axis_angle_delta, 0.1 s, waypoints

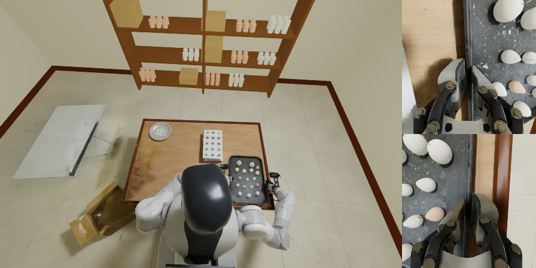R 355 -506 26, 64 28 -72, 3 -94 -34, 7. L 377 -224 25, 39 -39 -83, -1 -91 42, 7. Camera -107 -2 1452, 54 2 -84, 5 -100 0

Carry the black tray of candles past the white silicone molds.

right position: -0.1 -0.1 -0.1; rotation: -0.16 0.71 -0.68 0.4; gripper: 0.0
left position: -0.4 -0.1 -0.1; rotation: 0.26 0.29 -0.92 1.1; gripper: 0.0
